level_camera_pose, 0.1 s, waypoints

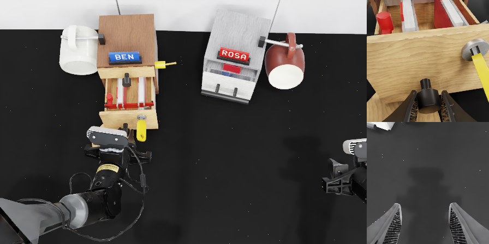R 305 697 219, -8 76 65, 99 0 12, 44. L -136 840 336, 10 49 87, 99 0 -12, 22. Camera 884, 0 92 40, 100 0 0
R576674305492576565599500512044 L466710334510549587599500488022

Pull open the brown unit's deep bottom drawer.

R576674305491575565599500513044 L466710326511549586599501487000
